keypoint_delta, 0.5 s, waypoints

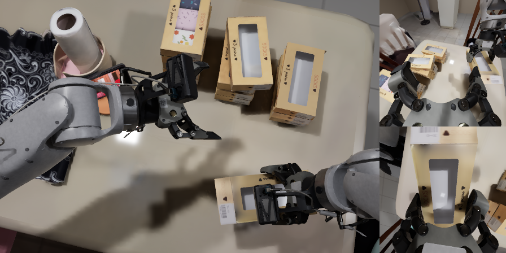R 172 747 36, -51 86 -4, -11 -2 99, 108. L 46 594 198, 94 30 18, 17 8 -98, 120. Camera 884, 0 97 25, 100 0 0

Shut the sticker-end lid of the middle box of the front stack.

R508475543466487515495490507 L501499501502501497500499506
